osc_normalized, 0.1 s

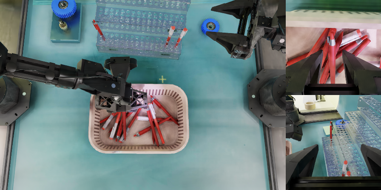R 143 -181 270, 26 96 -12, 96 -26 1, 63. L -39 54 42, -5 -2 -100, 3 -100 2, 27. Camera -161 6 793, 21 -2 -98, 0 -100 2

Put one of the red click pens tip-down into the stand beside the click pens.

[0.000, 0.000, 0.000, 0.000, 0.000, 0.000, -1.00, 0.000, -0.006, 0.010, -0.005, 0.000, 0.000, 0.18]
